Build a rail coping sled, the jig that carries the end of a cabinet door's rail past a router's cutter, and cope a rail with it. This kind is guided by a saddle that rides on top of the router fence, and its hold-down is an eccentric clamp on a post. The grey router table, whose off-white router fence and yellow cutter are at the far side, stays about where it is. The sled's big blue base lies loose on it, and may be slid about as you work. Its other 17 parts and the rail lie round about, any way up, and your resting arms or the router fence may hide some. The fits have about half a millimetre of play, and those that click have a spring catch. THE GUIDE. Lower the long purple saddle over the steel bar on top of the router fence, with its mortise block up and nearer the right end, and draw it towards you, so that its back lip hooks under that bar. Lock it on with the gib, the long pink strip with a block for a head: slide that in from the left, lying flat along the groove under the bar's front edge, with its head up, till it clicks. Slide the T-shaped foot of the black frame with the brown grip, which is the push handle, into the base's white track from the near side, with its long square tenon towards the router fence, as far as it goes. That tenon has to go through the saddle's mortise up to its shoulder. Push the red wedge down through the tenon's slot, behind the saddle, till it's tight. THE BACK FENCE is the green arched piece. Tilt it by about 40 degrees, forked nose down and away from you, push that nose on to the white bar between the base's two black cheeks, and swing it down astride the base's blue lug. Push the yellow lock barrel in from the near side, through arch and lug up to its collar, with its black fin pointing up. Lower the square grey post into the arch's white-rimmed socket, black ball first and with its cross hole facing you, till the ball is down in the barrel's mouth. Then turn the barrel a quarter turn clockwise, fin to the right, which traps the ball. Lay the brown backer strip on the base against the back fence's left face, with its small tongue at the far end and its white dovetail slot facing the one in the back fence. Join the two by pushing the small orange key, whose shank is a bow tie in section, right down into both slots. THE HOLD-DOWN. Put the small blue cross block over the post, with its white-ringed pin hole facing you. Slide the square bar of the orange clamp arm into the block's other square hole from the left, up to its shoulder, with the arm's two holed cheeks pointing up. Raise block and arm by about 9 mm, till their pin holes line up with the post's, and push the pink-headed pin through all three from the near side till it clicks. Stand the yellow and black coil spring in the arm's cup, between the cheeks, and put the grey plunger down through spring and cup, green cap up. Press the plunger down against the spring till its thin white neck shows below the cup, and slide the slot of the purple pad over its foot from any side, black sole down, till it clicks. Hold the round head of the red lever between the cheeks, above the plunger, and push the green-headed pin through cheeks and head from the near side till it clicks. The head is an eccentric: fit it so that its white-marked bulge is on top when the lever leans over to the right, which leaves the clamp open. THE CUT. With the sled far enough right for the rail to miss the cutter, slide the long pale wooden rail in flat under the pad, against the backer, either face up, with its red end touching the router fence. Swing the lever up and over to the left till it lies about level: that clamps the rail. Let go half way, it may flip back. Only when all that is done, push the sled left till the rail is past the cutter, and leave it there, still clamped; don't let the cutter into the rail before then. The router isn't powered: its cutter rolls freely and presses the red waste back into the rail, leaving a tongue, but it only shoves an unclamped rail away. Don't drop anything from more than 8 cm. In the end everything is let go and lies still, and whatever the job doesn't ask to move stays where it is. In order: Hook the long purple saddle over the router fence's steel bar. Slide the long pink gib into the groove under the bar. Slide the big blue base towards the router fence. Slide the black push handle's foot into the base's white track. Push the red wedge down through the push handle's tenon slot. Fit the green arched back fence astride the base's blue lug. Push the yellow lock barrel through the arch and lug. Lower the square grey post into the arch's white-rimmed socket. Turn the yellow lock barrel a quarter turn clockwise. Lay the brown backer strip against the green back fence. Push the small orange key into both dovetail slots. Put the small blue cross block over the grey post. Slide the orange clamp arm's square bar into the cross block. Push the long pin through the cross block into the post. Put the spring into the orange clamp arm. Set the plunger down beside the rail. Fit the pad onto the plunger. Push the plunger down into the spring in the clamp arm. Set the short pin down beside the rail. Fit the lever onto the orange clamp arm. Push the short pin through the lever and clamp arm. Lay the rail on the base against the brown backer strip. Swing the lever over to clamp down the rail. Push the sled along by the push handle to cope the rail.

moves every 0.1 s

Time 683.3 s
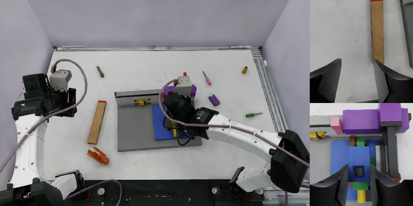C558 R520699369492553584600504507032 L418692361510577563599501483054

R500500500500500500490
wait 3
R499503499
R499507500
R500507500
R499510500
R499513500
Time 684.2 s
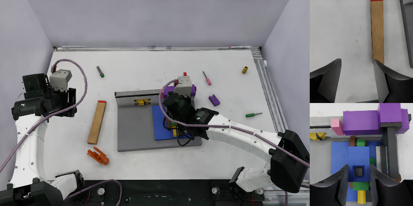C558 R520699369492553585600504507032 L418692361510577563599501483054

R499514500
R500517499
R500500500500500500490
hold
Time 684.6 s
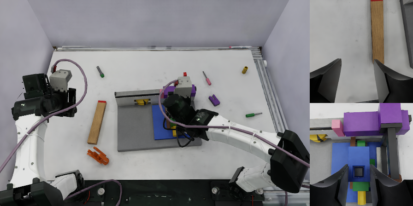C558 R520699369492551586600505507032 L418692361510577563599501483054

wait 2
R500504500
R500507500
R500507500
R500510500
R500513500
R500514500
R500517500
R500520500
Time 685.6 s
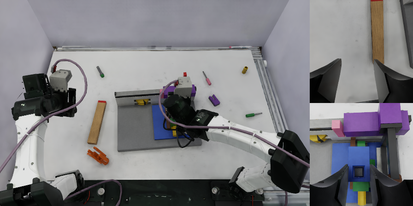C558 R520699369492550586600505506032 L418692361510577563599501483054

R500500500500500500490
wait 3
R500500500500500498490
R499500499501500497490
R499500498502500496490
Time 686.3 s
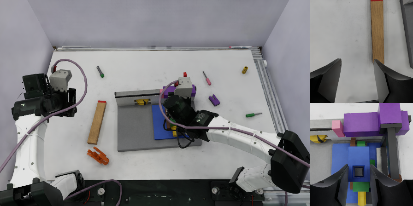C558 R520699369492550586600505506032 L418692361510577563599501483054

R500500498503501494490
R501499499503501493490
R500499499503501493490
R500498499502500495490
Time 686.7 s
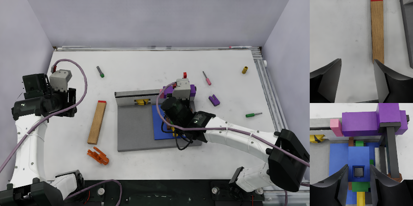C558 R520700369495549587600501505032 L418692361510577563599501483054

R501496499502500496490
R501494500502500497490
R501494500502499497490
R500495500502499498490
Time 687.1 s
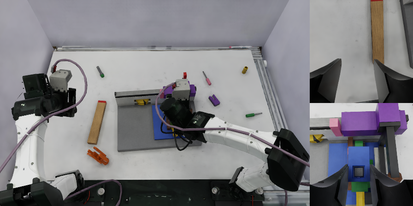C558 R520701369496548587600500505032 L418692361510577563599501483054

R500495500
R500495500
R500495500
R500495500
R500495500
R501495500
R501495500
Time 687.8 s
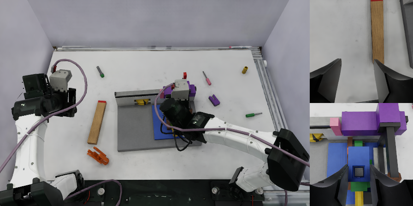C558 R520700368496548588600498506032 L418692361510577563599501483054

R501495501
R501496501
R500496501
R500496501
R500495501
R500496501
R500496501
R500495501
R501496501
R500496501
R500496501
R500496501
R500496501
R501496501
R500496501
R500499500
R499501500
R499504500
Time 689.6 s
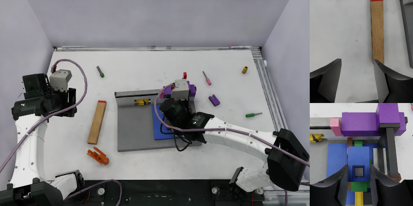C558 R520700369496547588600498506032 L418692361510577563599501483054

R499508500
R499509500
R500512500
R500514500
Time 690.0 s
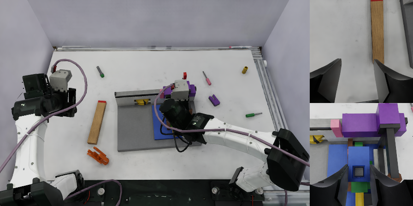C558 R520700369496546589600498505032 L418692361510577563599501483054

R500514500
R500500500500500500490
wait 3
R501500499
R501500498499501501490
R501500497
R501501496
R502503497
R502505497
R502508497
R502511497
R502511497
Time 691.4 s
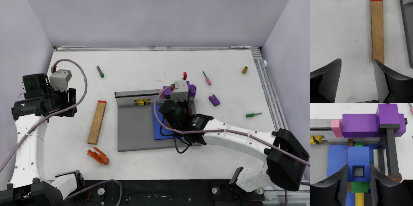C558 R519700369496545589600498505032 L418692361510577563599501483054

R502514497
R502516497
R502516498
R502519497
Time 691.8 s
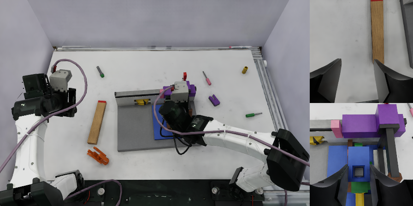C558 R519700368497543590600498505032 L418692361510577563599501483054

R501522497497499501490
R500522497496499501490
R500525497496499500490
R500528497495499500490
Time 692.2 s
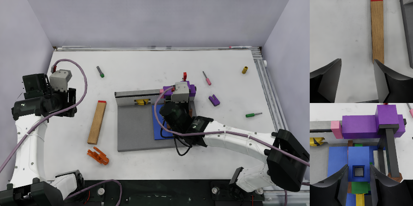C558 R520700368497542591600499504032 L418692361510577563599501483054

R500528497495499500490
R500500500500500500490
hold
R500500499
hold
R500500499498500500490
R500500499496500499490
